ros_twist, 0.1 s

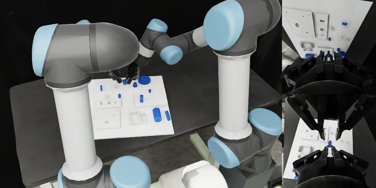R 513 48 114, 10 43 -90, 97 -24 -1, 11. L 526 93 135, -11 -42 -90, 97 -24 -1, 36. Camera -441 413 974, 67 -30 -68, -41 -91 0

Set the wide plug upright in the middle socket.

right_twist: {linear: {x: 0.000, y: 0.000, z: 0.000}, angular: {x: 0.00, y: 0.00, z: 0.00}}
right_gripper: {position: 0.000}
left_twist: {linear: {x: -0.004, y: -0.007, z: -0.007}, angular: {x: 0.00, y: 0.00, z: 0.00}}
left_gripper: {position: 0.036}
